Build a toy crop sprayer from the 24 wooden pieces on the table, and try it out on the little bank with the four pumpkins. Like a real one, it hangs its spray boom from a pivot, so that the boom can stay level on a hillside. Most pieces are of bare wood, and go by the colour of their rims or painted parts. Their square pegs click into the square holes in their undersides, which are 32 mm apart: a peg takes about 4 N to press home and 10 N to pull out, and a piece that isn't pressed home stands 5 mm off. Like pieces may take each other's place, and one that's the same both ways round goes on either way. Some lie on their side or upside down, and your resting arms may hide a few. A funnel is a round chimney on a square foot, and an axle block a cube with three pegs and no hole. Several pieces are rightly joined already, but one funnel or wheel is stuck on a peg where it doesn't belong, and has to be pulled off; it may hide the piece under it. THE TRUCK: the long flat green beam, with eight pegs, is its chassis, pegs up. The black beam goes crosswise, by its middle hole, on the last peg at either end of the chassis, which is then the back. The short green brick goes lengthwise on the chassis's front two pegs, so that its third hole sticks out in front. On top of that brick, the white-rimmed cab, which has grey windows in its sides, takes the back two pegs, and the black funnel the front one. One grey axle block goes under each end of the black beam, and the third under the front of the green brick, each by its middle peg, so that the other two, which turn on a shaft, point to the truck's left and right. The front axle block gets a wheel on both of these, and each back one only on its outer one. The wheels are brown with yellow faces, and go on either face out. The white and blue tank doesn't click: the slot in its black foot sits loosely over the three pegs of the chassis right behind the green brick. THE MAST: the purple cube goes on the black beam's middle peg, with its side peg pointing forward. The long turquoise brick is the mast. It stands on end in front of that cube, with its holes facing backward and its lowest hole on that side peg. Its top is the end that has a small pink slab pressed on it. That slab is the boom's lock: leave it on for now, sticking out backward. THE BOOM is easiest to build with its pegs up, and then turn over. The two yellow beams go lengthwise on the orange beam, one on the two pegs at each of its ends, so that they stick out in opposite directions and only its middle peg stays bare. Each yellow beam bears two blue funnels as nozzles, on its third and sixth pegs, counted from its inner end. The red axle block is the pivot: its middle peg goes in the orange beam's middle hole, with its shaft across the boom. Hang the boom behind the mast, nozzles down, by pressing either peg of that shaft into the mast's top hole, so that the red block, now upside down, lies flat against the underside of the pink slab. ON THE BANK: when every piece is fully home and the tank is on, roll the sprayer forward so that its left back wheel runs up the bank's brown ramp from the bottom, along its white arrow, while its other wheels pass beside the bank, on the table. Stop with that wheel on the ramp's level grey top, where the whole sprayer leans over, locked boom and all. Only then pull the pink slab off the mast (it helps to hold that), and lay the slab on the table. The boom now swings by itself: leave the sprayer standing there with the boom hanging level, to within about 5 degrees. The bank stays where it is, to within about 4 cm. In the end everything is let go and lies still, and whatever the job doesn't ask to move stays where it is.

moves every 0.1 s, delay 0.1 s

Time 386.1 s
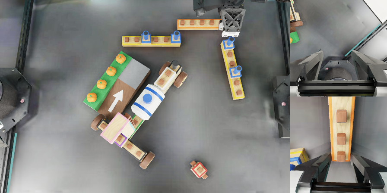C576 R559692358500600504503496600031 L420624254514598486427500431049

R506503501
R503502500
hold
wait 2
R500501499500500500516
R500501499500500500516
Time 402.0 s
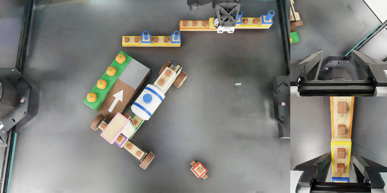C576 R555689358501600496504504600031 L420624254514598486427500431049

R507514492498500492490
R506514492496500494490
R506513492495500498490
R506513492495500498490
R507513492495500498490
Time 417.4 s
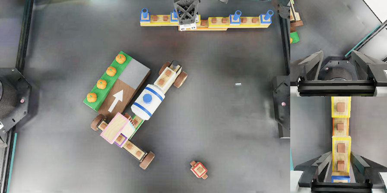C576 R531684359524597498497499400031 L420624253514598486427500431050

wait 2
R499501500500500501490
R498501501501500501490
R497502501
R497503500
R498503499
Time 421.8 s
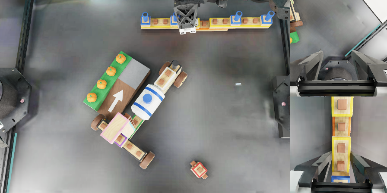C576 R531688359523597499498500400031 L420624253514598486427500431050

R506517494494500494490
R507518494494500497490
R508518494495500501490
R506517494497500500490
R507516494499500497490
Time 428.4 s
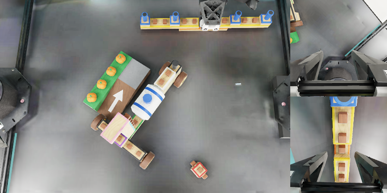C576 R542687359498600500497500400050 L420624253514598486427500431050

R502521498
R501514498
R501509498
R502508497
R502507498
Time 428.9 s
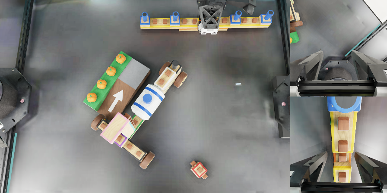C576 R542692360497600500497500400050 L420624253514598486427500431050

R501506498
R501505499499500499491
R501503499500500499491
R501502500500500499495
R500500500
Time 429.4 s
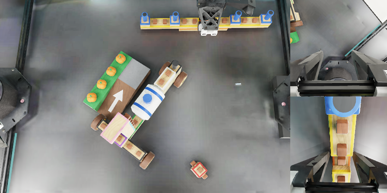C576 R542693359498600499497499400042 L420624253514598486427500431050

hold
hold
R499500500500500500460
R499499500500500500460
R499499500500500500470
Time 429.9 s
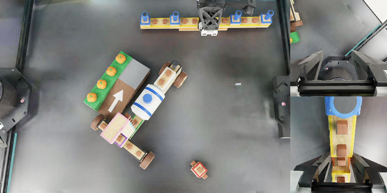C576 R542693359499600499497499400031 L420624253514598486427500431050

R499500500500500500470
R499500500500500500470
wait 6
R499497501
R499495500
R499485500
R499474501
R489459503504499504490
R481448504507498507490
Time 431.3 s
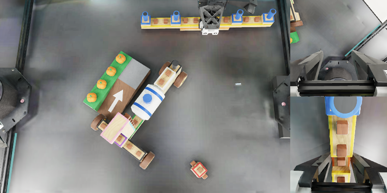C576 R543690359500600497497497400031 L420624253514598486427500431050

R467439501510496511490
R456433498512495514490
R450430493513494516490
R447428488512493517490
R447429481511492517490
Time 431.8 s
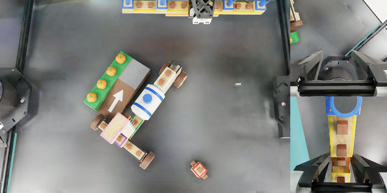C576 R528667358485598511502511401031 L420624253514598486427500431050

R447430476510492517490
R449434466508491517490
R450436459507491517490
R454444448504490515490
R458450442503489513490
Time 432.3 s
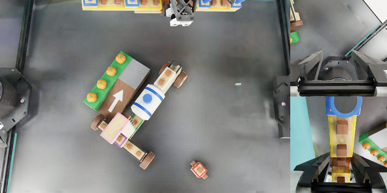C576 R506643344464591518510522403031 L420624253514598486427500431050

R464459434501489511490
R469464428500488510490
R477471424498488508490
R482475423498488506490
R489479421497487505490
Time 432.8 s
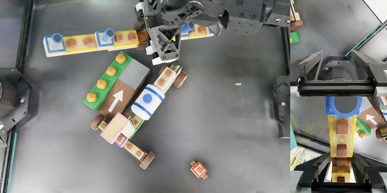C576 R492633314452587509523522405031 L420624253514598486427500431050

R495483419497487504490
R503488420496488503490
R509494421496488501490
R520507425496488497490
R527516429497488494490
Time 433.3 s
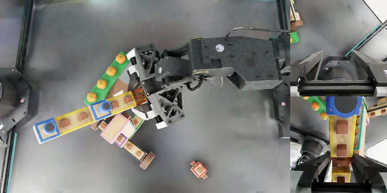C576 R491631279452588495539517410031 L420624253514598486427500431050

R534527438498489491490
R539533443499490489490
R544542454501491487490
R547546460502491486490
R549551469504492484490
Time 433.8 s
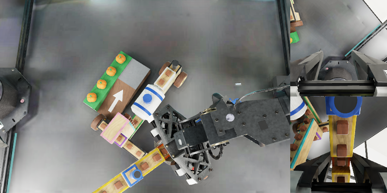C576 R507647253470595488555507416031 L420624253514598486427500431050

R550555475505493483490
R549559482506494482490
R547559487507495483490
R533550493505497488490
R522543496503497493490
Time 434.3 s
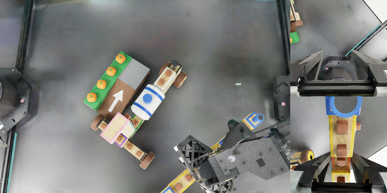C576 R527671244495600495563499422031 L420624253514598486427500431050

R510526499501499497490
R506516500
R503507500
R503504499
R503502500
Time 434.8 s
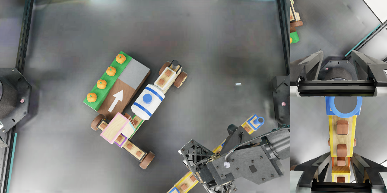C576 R531680243499600497563498423031 L420624253514598486427500431050

R503501499
R503501500
R503501500
R503501500
hold
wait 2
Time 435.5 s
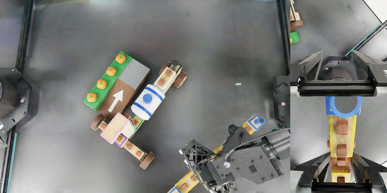C576 R531681243500600497563498423031 L420624253514598486427500431050

hold
R500500500
R501501500
R502502500
R502503499500500499490
R501503500
R501503500
R501504500501500499490
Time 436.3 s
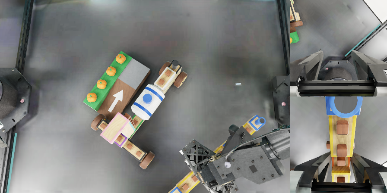C576 R532682243500600497563498423031 L420624253514598486427500431050

R502505501
R502506501501500498490
R501506501
R501505501
R501504501
R501504501
R501504501
R501504501
R500500500500500500490
R500500500
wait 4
R499498500
R498496500500500502490
R497495500
R497496501
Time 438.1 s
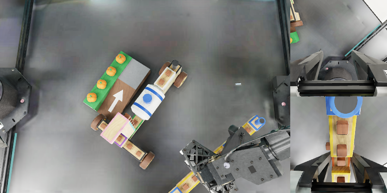C576 R532682243500600497563498423031 L420624253514598486427500431050

R499497500
R499499501
R499500501
R500500500500500500490
R500500501
